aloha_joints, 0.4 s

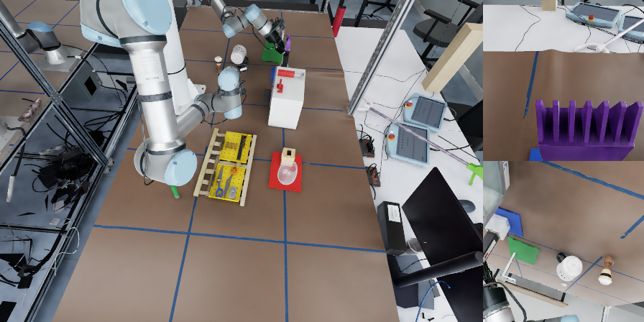R joints 30 -74 107 -14 118 -191, 315 -68 273, -1 89 -46, -94 -16 -29, 64. L joints -37 -108 -104 -118 -73 -65, 596 288 165, 71 -1 -71, 0 -100 1, 43. Camera 422 -1125 1014, -3 57 -82, 100 8 1
[-0.640, -1.883, -1.813, -2.058, -1.283, -1.138, 0.49, 0.524, -1.296, 1.873, -0.245, 2.067, -3.326, 0.73]

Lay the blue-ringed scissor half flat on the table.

[-0.632, -1.886, -1.793, -2.074, -1.276, -1.142, 0.03, 0.524, -1.296, 1.873, -0.245, 2.067, -3.326, 0.73]
